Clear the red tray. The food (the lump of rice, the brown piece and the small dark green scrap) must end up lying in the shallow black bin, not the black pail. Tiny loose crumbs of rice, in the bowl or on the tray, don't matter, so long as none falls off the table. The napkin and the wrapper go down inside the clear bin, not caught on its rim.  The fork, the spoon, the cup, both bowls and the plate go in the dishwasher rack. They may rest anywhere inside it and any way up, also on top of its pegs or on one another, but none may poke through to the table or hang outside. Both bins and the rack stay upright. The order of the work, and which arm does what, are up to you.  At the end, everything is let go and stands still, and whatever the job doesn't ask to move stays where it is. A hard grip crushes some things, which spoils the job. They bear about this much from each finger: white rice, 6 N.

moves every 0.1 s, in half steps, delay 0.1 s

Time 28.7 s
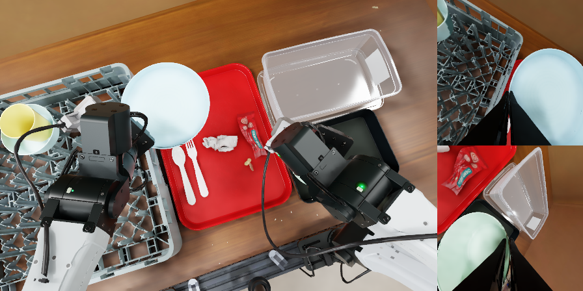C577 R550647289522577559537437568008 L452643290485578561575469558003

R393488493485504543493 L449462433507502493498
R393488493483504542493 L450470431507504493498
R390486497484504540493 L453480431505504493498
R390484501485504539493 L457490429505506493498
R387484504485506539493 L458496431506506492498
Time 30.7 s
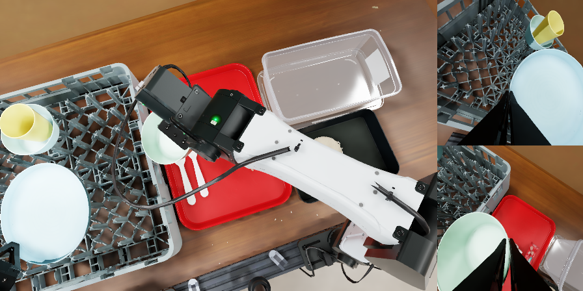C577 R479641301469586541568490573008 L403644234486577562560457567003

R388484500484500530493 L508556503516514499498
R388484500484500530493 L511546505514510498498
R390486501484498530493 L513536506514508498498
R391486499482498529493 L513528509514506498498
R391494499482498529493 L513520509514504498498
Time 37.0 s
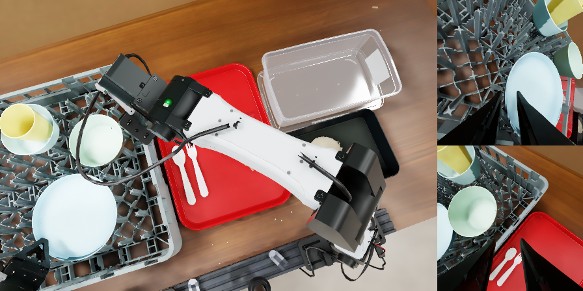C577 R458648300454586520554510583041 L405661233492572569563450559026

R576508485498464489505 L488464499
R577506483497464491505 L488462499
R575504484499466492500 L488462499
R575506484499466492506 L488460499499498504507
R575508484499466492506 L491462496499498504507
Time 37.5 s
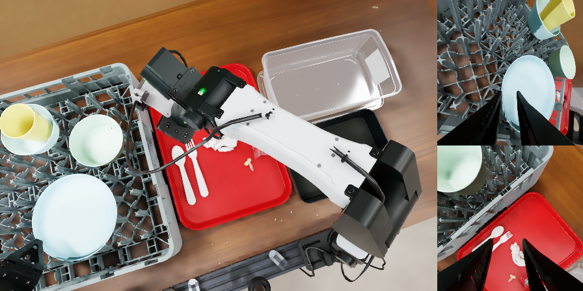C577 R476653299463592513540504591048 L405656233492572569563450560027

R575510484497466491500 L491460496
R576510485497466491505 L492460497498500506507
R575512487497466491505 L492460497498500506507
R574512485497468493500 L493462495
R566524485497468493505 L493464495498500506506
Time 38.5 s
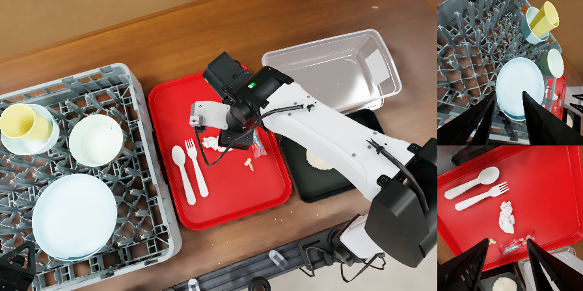C577 R505666297480598502509500600061 L406648232491572569563450560046

R492528490497492500500 L493476495
R491532489496494499500 L492476497
R493534485494494498500 L492478497
R491536484491494499500 L492480497
R491536482490494498500 L492482497
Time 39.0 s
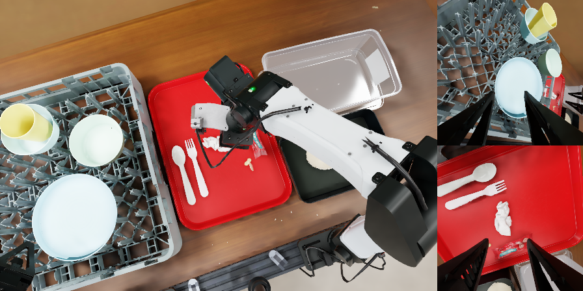C577 R505669298480598505506496600061 L407646231492572569562450560050

R489536480490494498500 L492480497
R489534480491494499500 L492480497
R489532480491494499500 L492480497
R491528482491494499500 L491482499
R493522483491494499500 L493484500
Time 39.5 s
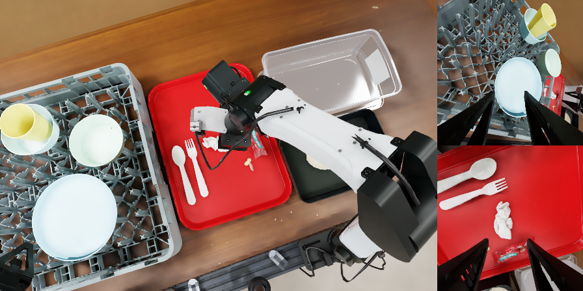C577 R504673298481598505504496600061 L407645231492572569563450560050

R493520483491494499500 L493484500
R493518483491496499500 L493484500
R493518483491496499500 L493484500
R493518483491496499500 L493484500
R493518483490496500500 L493486500
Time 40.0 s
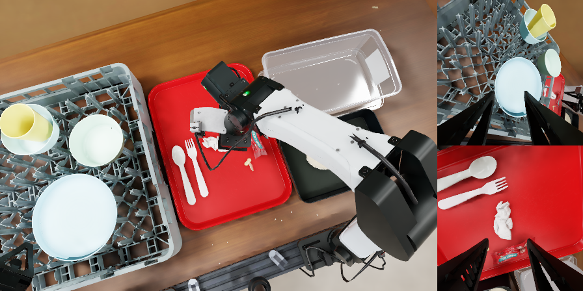C577 R504673298481598505504496600061 L407645231491572569563450560050

R493516483490496500500 L494490498
R493516483490496500500 L497496498
R493516483490496500500
R493516483490496500500
R493516483490496500500
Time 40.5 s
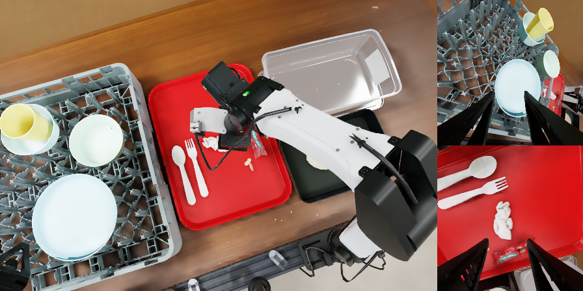C577 R504674298482598505503496600061 L406643231490572569563451560050

R491514484492496501500
R492508487493498503500
R494502491
R496502492 L498504499
R497502493 L498504499
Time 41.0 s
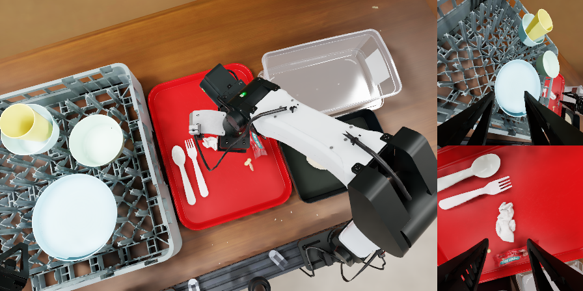C577 R504675297482598502502498600061 L406643231490572569564451560050

R497502493 L498504499
R497502493
R497502493
R497502493
R497502493
R498500496
hold
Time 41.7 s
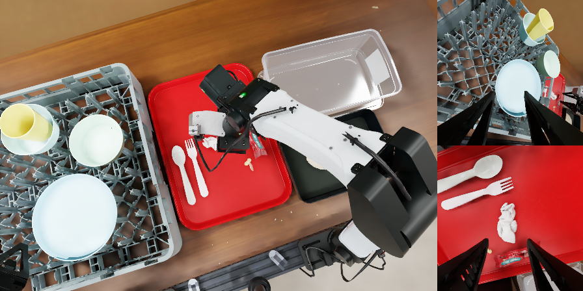C577 R503676296481598501502499600061 L406643231490572569564452560050

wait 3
R490522500500498500500
R481546499500496500500
R481560496498494499500
R487562494498494496500
R492546497498496499491
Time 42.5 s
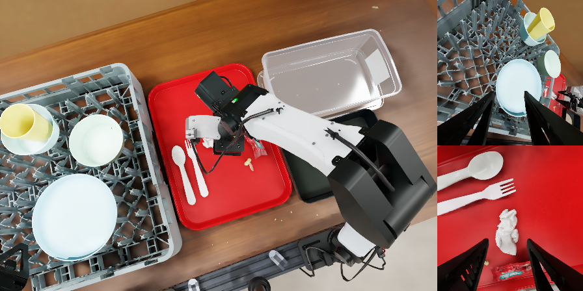C577 R500683296481598500500500600061 L406643231490572568563452560050

R494536501500498500491
R497520500500500500483
R500510500500500500487
R499504502502500501480
R499502502502500501485
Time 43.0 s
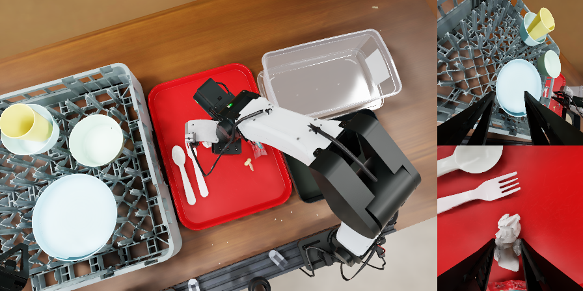C577 R500688295482598499499501600037 L406643231490572568563452560050

R499502502502500501479
R499502502502500501486
R499500502502500501481
R499502502500500500487
R499502502501500498489 L503500502
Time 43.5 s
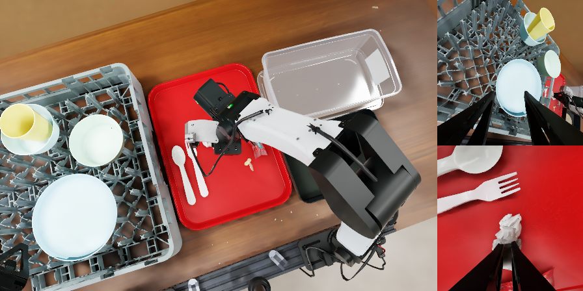C577 R500689295481598499499500600011 L406643231490572568563452560050

R499502502503498500489 L508500503
R502472504503498502489 L527504514495504504500
R505444506505498503490 L546506525489506505500
R514418515508498506490 L556510524488506504500
R517394531514496512490 L553522515486500500500
R515382545519496515490 L546528510487498498500
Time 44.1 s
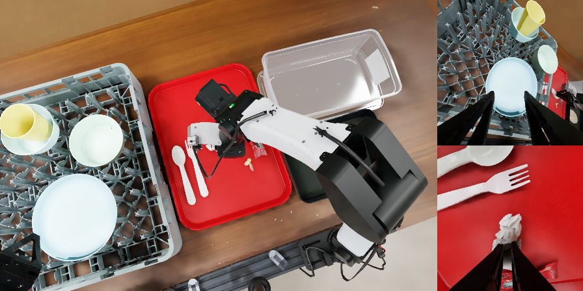C577 R503685292484599496497503600011 L412641236491574567571458556050

R508400547519498515490 L532528503488494496500
R513404548517496514490 L531526505488494496496
R522404545515496510490 L534528507487496498500
R531392551518496513490 L542528510486498500500
R517404549520496514490 L529526503488494499500
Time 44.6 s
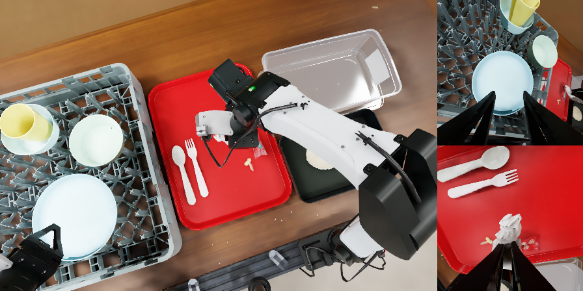C577 R508672296482598498496501600011 L420643240492577563574462555046

R521402546520496514490 L526526501488492499500
R528402544516496511490 L529528503487494501500
R537394548516496511490 L538528509484496501500
R525406544518496513490 L525526503487494501500
R531412546518494513490 L525526503486492502500
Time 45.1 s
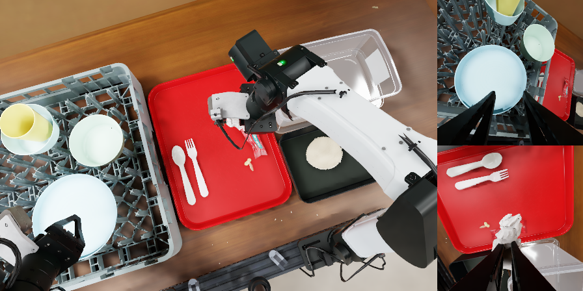C577 R515659302480598501494497600011 L428644244494580559578467554046

R544416545518494510490 L530526506485494504500
R547418548518496510490 L533526508485496504500
R554426552519494508490 L535528512484494506493
R563434553517492507490 L542526520483494507493
R570440556517492507490 L546524522482494509500
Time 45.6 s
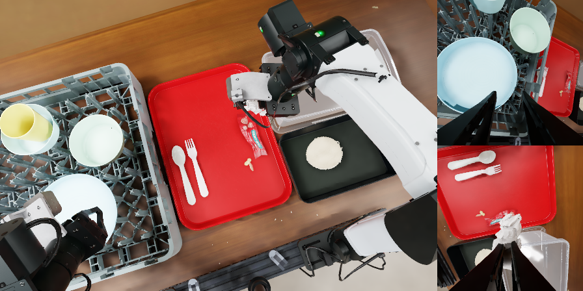C577 R524650308478597503493495600011 L438647248495585553582473551042

R573458556517490504490 L542518527484494513500
R574476554513488502490 L540506533488494514500
R574488551510488500490 L539502535490494515500
R574498554508490499490 L542502534490494515495
R575504553508490499490 L545506534488494514495
